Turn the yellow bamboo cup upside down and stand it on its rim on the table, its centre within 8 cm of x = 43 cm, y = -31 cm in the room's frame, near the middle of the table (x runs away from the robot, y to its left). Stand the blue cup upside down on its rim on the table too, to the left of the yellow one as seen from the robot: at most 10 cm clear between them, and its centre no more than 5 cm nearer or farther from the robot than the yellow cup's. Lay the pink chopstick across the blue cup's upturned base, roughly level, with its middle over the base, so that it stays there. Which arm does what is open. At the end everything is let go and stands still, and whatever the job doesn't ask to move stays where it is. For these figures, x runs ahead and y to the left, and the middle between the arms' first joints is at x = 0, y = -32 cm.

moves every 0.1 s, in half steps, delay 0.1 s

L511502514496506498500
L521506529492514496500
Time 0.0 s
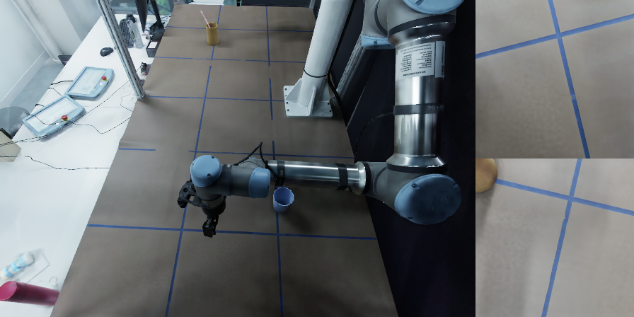C555 R502707735503600505483496598087 L485705327502600495527505596088

L547510560484528491500
L566514585477542487500
L593520612469556481490
L612522629463566476490
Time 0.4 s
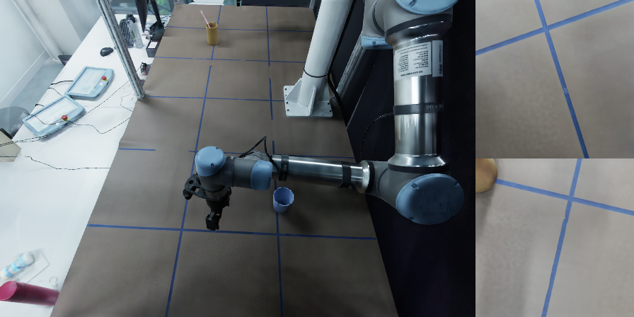C555 R502707735503600505483496598087 L491706335505599487539510591088

L632524636461574472472
L646526636459578468472
L662526625460574466468
L673526614464570464473
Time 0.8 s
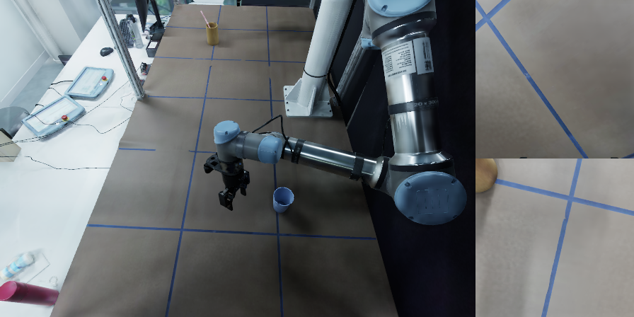C555 R502707735503600505483496598087 L504709349510595471563517576074

L685526598468560465481
L692524584475550469491
L697524565481538477500
L700524551485528483500
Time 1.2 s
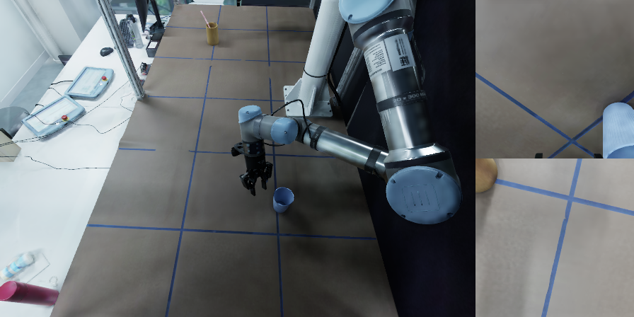C555 R502707735503600505483496598087 L526713362513589455582515555050

L688522540491518488500
L674520530494512492500
L637514522498506496500
L607510515
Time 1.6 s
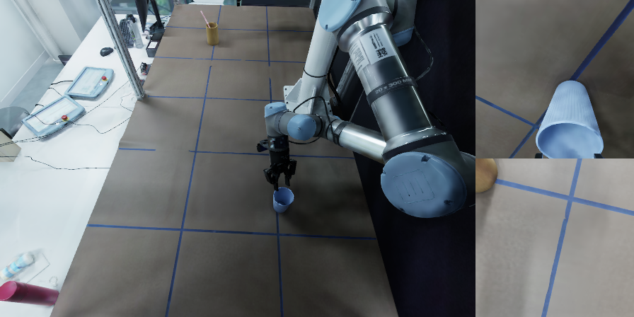C555 R502707735503600505483496598087 L551717367514585450588512546050

L568504509
L542502506
L522500503
L510500504
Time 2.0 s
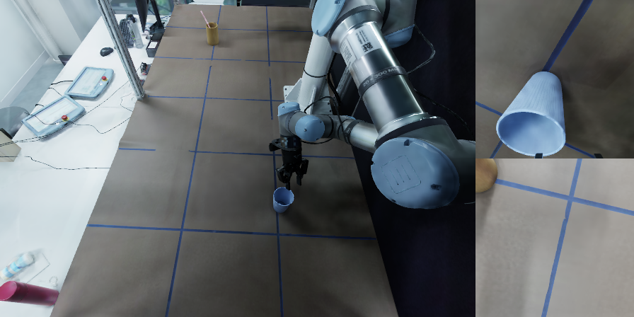C555 R502707735503600505483496598087 L559717368514585450588512545050

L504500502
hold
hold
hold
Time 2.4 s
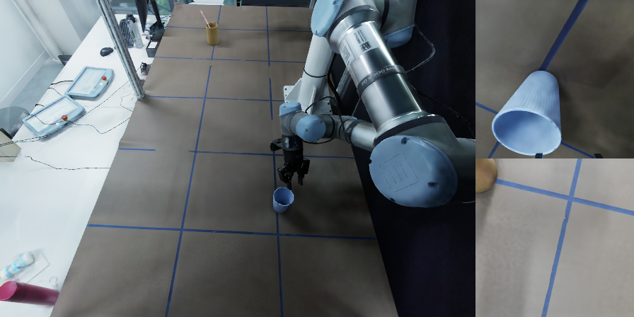C555 R502707735503600505483496598087 L560717369514585450588512545050

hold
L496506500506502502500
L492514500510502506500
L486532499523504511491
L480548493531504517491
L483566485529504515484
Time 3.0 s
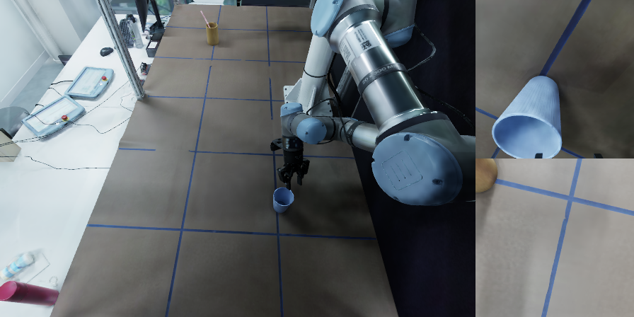C555 R502707735503600505483496598087 L559720369511589455589512545050

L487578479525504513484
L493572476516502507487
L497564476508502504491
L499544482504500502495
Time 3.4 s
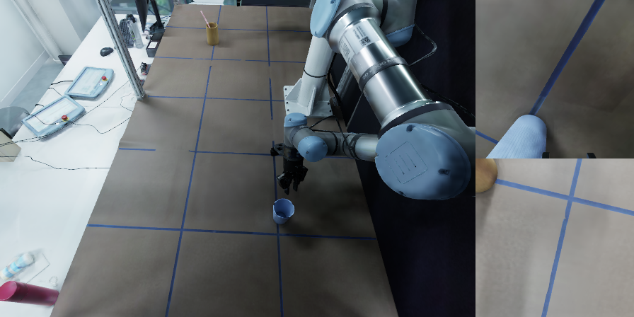C555 R502707735503600505483496598087 L557728367506593464589512545034

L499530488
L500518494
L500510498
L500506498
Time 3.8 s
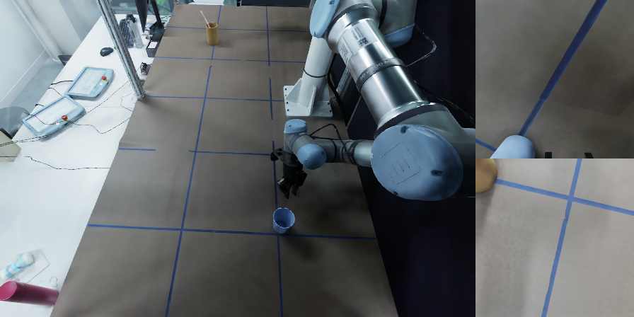C555 R502707735503600505483496598087 L557731365506593464589512545033

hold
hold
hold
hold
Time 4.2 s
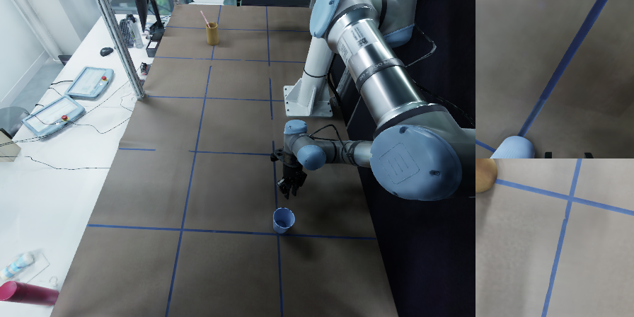C555 R502707735503600505483496598087 L557732365506593464588512545033

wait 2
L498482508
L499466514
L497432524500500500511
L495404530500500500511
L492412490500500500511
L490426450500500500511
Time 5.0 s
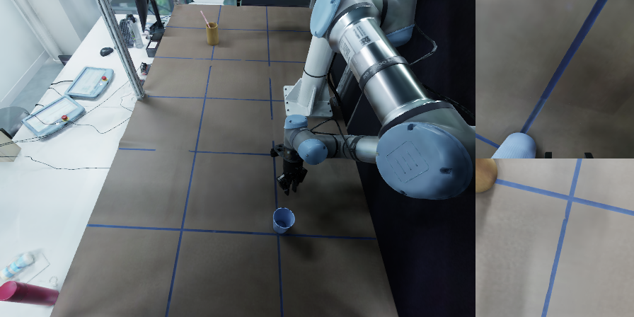C555 R502707735503600505483496598087 L557725368506593464589512545036

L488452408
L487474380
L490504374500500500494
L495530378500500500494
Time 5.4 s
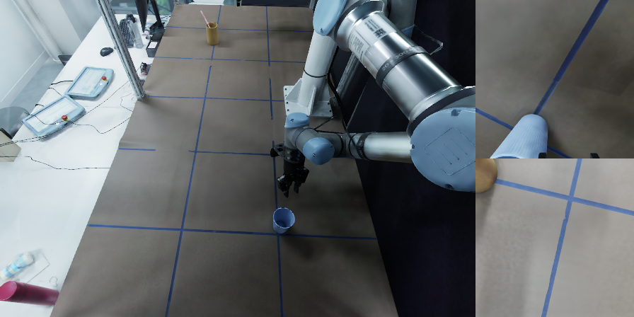C555 R502707735503600505483496598087 L555719360505593465589512545044

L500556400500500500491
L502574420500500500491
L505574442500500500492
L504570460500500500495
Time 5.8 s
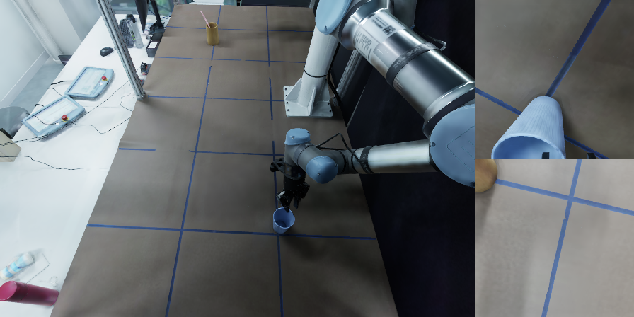C555 R502707735503600505483496598087 L555726346505593465589512545036

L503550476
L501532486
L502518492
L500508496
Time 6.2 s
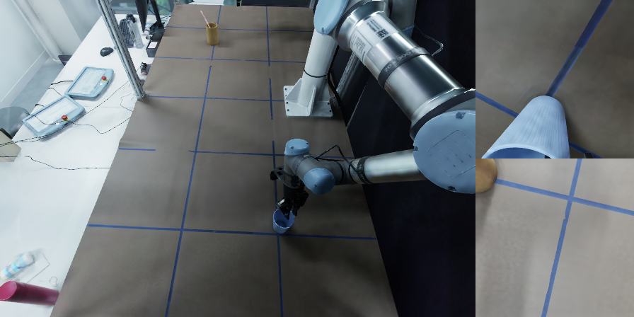C555 R502707735503600505483496598087 L555731343505593465589512545033

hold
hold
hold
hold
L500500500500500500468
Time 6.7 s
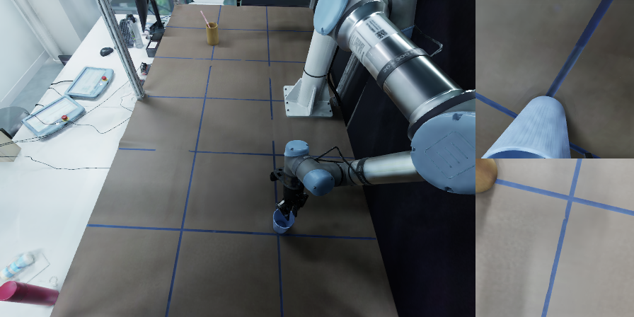C555 R502707735503600505483496598087 L555732343505593465589512545033

L502500500500500500468
R499496480498494504500 L502500500500500500468
R498492462498488506500
R496484418497474516500 L505486516500500500476
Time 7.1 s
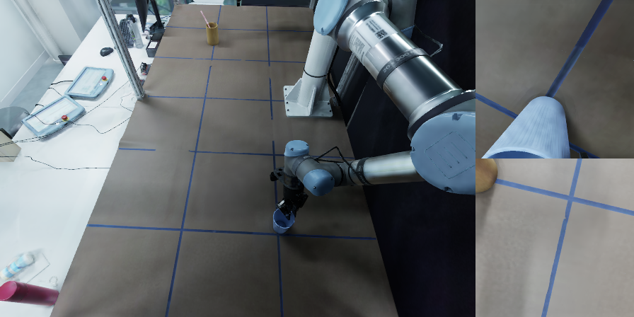C555 R502707735503600505482496598087 L555732343505593465589512545017

R495478384495464522500 L505472530500500500491
R493470344493452530500 L509444564500500500494
R494464316494444536500 L510422594500500500494
R493460298492438538500 L498408630498500500494
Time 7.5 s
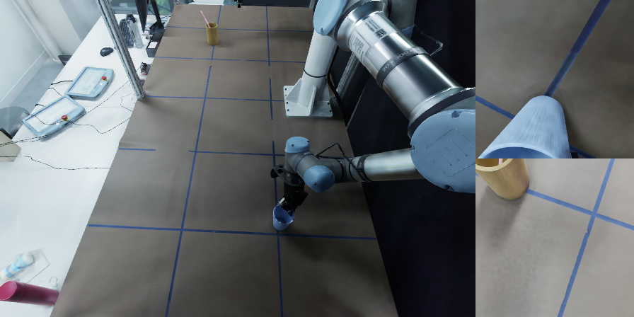C555 R501705723494600503470496595087 L556729346505593465589512545006

R492458286492434540500 L487402659
R494456280488434543500 L468408680500500500494
R494456276486434543500 L453416696504500500494
R494454274482434543500 L441422703510500502494
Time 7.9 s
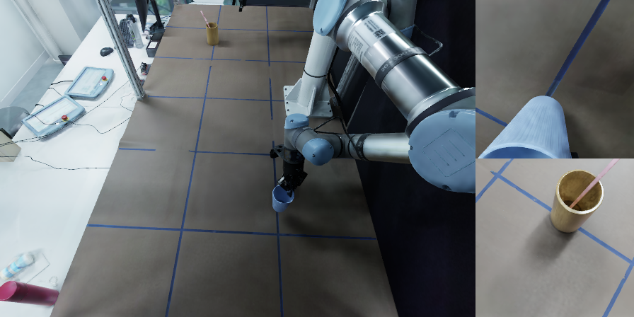C555 R500700695476597494444491582087 L554717367505593464589512545006

R496454274480434541500 L433426707516500503494
R496454274478436543500 L429428709524502505494
R496454274476436543500 L427430709532502507494
R498454274472438543500 L427430711546502510494
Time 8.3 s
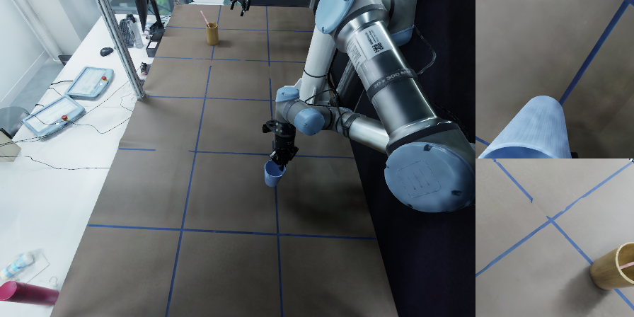C555 R499696672465591481427486567087 L547710389504595470589510545006

R498452274470440543500 L427430713559504513494
R498452272466440542500 L425430714569504515494
R498450272462440540500 L426430716577506517494
R498452274460442538500 L426428716583510518494
